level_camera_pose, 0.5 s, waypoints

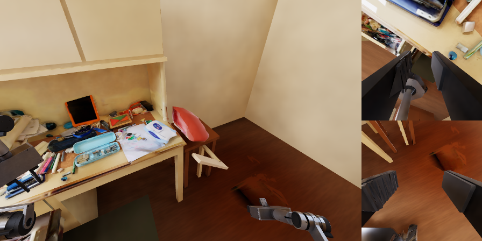R 396 813 364, -1 86 51, 100 1 0, 72. L -603 548 341, -1 100 0, 46 0 89, 33. Base. Camera 627, 0 57 82, 100 0 0
R599703341499586551600501500072 L349637335499600500546500589033 B500500500

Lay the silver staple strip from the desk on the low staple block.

B524495476
